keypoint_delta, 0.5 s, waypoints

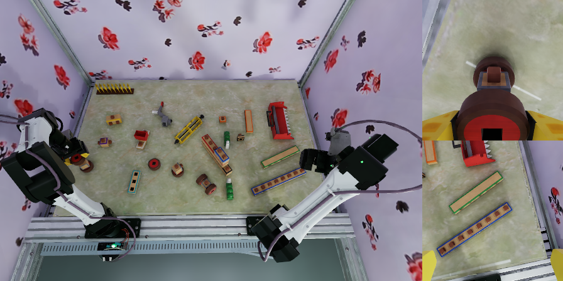R 360 632 279, 9 85 52, 99 0 -17, 93. L -518 826 366, 4 100 -6, 84 0 54, 51. Camera 912, 2 88 48, 100 -2 0

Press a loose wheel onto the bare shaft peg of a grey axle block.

R500500500 L502509500466500476537500522
